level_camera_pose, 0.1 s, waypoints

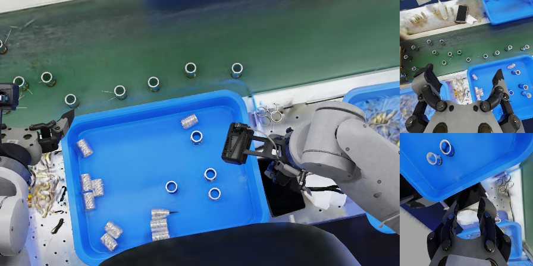R 140 953 171, -23 97 5, 27 2 96, 45. L -280 817 232, 1 59 80, 100 1 -2, 121. Camera 1039, 0 97 23, 100 0 0
R535738293477597505527502596045 L430704308501559580600501498121

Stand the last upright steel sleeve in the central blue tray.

R550738301501600500498500600042
